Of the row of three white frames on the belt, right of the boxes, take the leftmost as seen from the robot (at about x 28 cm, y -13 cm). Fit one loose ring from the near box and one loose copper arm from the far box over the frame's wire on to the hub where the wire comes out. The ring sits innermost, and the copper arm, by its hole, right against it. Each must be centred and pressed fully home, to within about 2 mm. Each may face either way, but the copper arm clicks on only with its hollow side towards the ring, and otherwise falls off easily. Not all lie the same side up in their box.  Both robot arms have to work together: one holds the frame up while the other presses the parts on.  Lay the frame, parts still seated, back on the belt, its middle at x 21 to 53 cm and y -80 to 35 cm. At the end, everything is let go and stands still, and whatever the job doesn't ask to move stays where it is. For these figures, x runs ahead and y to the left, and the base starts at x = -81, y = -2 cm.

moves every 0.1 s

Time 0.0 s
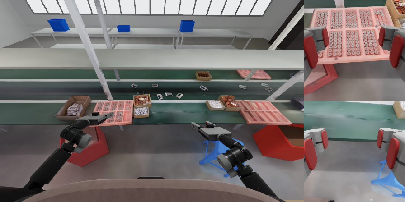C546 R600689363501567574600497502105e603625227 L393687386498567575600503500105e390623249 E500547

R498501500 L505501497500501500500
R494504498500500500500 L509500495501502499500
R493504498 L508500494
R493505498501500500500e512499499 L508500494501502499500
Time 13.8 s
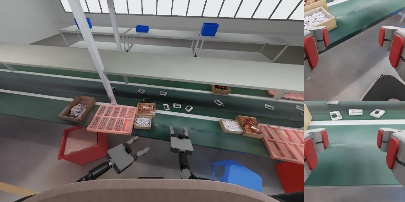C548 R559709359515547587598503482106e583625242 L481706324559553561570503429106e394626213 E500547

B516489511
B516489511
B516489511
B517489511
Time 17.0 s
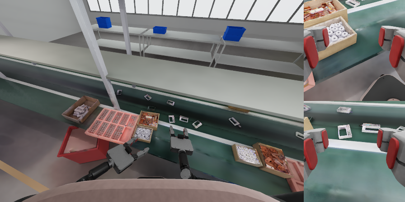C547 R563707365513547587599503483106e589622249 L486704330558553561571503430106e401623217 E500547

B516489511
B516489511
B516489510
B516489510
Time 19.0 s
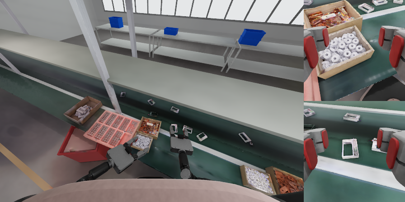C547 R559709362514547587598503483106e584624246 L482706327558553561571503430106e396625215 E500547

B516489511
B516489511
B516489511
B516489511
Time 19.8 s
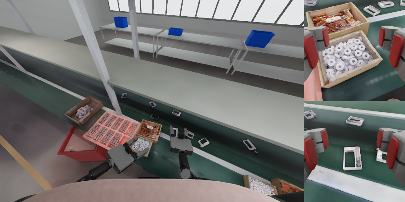C546 R561706361514547587598503483106e586622245 L483703327558553561571503429106e397623215 E500547

B516489511
B512492508
B508494505
hold
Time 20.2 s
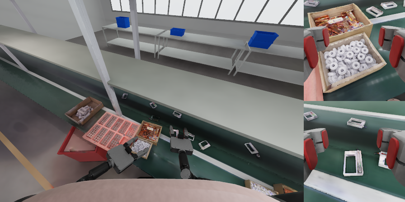C547 R561707361514547587598503483106e586623244 L483705326558553561571503430106e398624213 E500547

hold
hold
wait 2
R499504500499500500494 L499502498500498500479
R499507499498499500494 L498505497500496500479
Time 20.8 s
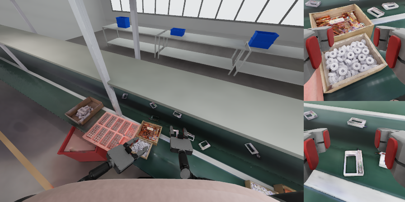C547 R560707365513547587599503484099e586622249 L483704330557553563572504431085e401623216 E500547

R500510499498499500492 L498508496499494500477
R501513498498500500493 L497509496498492500479
R500512498498500500500 L497510496498491500500
R499507499 L498507497499494500500
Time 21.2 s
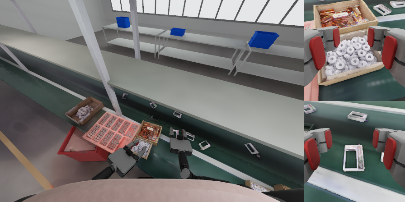C547 R560712364513550586599503484090e585621252 L483708328550554567579503439063e415620210 E500547

R499507499498499500493 L498506497499495500479
R499509499498499500494 L498507497499494501478
R500509499499500501500 L498507497499494500500
R500508500498500500500 L497506497499495500500
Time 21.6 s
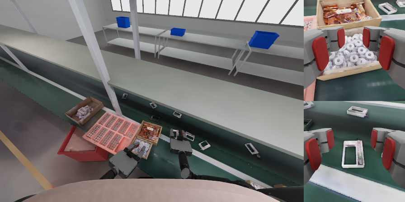C547 R561716363512552584599503484083e585620255 L482710328544555571584503446042e425616208 E500547

R500507500 L497506497499495501500
R499505499 L499504498500496500500
R499504500499500500496 L499504498500497500489
R499504500e502500502 L498505498499497500489
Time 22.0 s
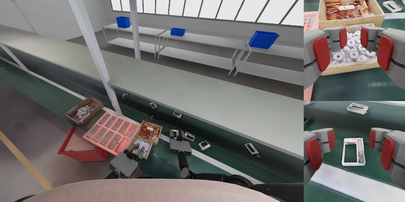C547 R560719363512554583599503484077e583618259 L481712327540556573587503450033e432613208 E500547

R500504499499499500500e502500503 L499504499499496500500
R498504499e501499501 L499504498500497500500
R501505499 L499503498500497500500
R500504500499500500500 L499503499
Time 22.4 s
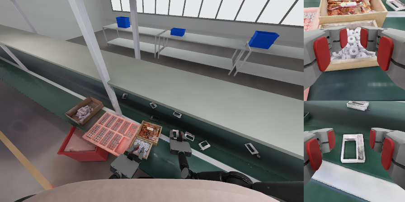C547 R560721362511555583599503485078e582617262 L481714326537556574589503454032e436612208 E500547

R499502501e500499502 L500502499499497499500
R500503500 L500502499499497500500
R499502500 L500502499
R501502500499500500500e501500500 L500501499499497500500
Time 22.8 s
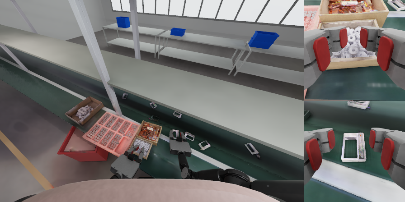C547 R560722363511556582599503485078e580616264 L480715325535556575590502456032e436612208 E500547

R499502500e502501499 L500501500
L500501500
R501503499 L500501500500498501500
R500502500 L500501499
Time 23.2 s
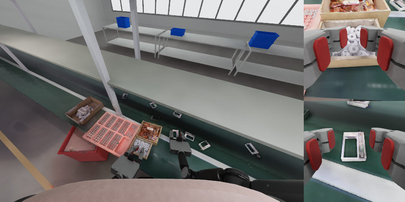C547 R560723362511556582599503485078e580615265 L480716325534556576591503458032e436612208 E500547

R500502500 L500501499499498501500
R499502500499500500500 L499501500499497501500
R499502500 L500502499498497500500
R500502500 L500501499
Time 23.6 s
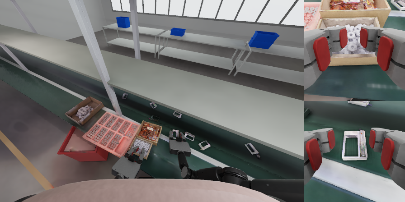C547 R559724362511557581599503485078e578614265 L480717324532556576592502460032e436612208 E500547

R500502500 L499500500499498501500
R499502500 L499501500
hold
hold
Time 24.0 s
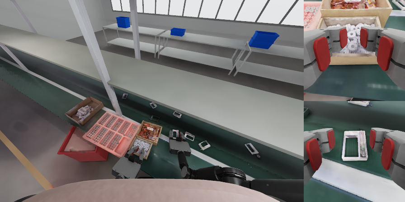C547 R559724363511557581599503485078e577614266 L480717324531557577592503461032e436612208 E500547

hold
Re505502499
Re506502499
Re505502499
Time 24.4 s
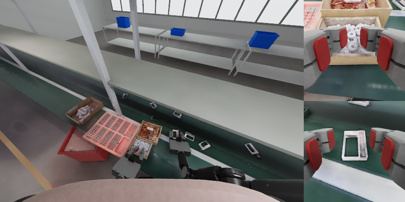C547 R559724362511557581599503485078e576614266 L480717324531557577592503461032e436612208 E500547

Re505502500
Re505502499
R500501500 L500500500500500500500
R501501500
R501502500
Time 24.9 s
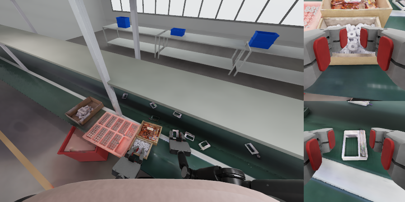C547 R560725362510557581599503485078e577614266 L480717324531557577592503461032e436612208 E500547

R501503500
R501503500
R501503500
R500502500
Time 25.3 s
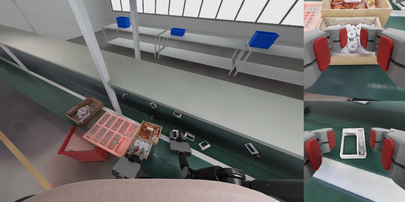C547 R560726362510558581599503485078e577614266 L480717324531557577592503461032e436612208 E500547

R500503499
R500503499
R500503500
R500503500
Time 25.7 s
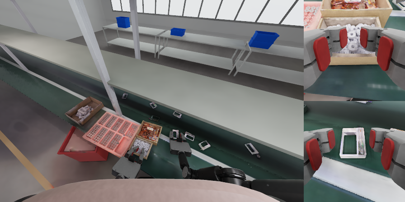C547 R560726362510558581599504485078e577614266 L480717324531556577592503461032e436612208 E500547

R501503500499500500500
hold
hold
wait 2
L500501500
